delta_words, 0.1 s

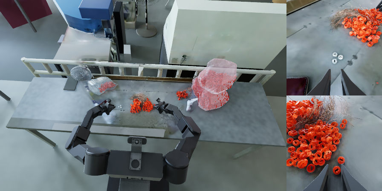R 127 1303 738, -62 61 49, 62 1 78, 20. L -249 1249 702, 63 55 54, 65 0 -76, 16. Camera 1316, 1 84 55, 100 -1 0

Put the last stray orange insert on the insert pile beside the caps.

R right 4 up 10 tipaway 0 open 1 L right 0 open 1
